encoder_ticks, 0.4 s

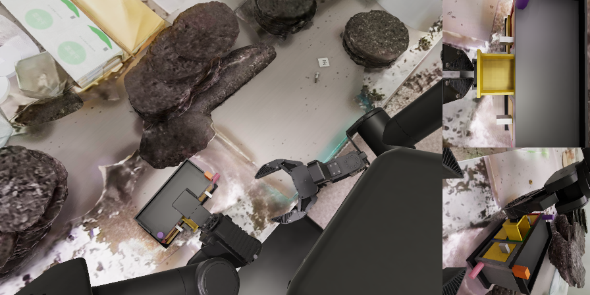R joints -19 -66 94 -102 -25 -28 -11, 208 -96 103, 41 79 -45, 89 -46 1, 108. L joints -74 21 -136 -124 131 -41 69, 245 42 87, 26 2 -96, 8 -100 0, 10. Camera 178 68 946, 22 -23 -95, -72 -69 0
1835,1301,3117,886,1764,1734,1926,108,1208,2287,500,634,3542,1586,2828,10

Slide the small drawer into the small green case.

1835,1301,3117,886,1764,1734,1926,108,1202,2291,505,639,3550,1597,2821,7
